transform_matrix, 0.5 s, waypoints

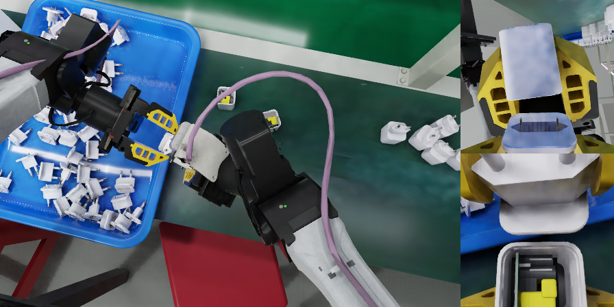R 327 53 114, 17 67 -72, 97 -25 -1, 33. L 338 99 163, -21 -91 -35, 95 -27 13, 33. Camera 232 -19 771, 18 4 -98, 20 -98 0
right matrix: 0.188 0.968 0.168 0.327 0.695 -0.252 0.674 0.053 0.694 -0.010 -0.720 0.114; gripper: 0.033
left matrix: 0.215 0.954 -0.210 0.338 0.308 -0.270 -0.912 0.099 -0.927 0.132 -0.352 0.163; gripper: 0.033

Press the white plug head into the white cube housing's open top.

right matrix: 0.190 0.968 0.162 0.327 0.695 -0.250 0.675 0.053 0.694 -0.016 -0.720 0.113; gripper: 0.000
left matrix: 0.164 0.961 -0.222 0.333 0.294 -0.263 -0.919 0.098 -0.942 0.085 -0.326 0.169; gripper: 0.000
